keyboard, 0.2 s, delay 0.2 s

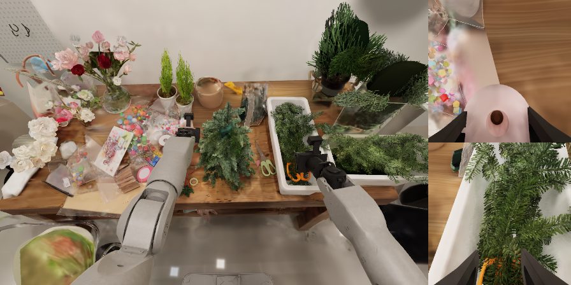R 343 744 422, -8 60 79, 99 0 10, 41. L -124 876 623, 5 73 68, 100 0 -7, 53. Base. Head 0 57. Camera 949, -1 84 54, 100 1 0

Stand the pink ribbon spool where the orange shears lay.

L> a1 r1 s2 k1 x40
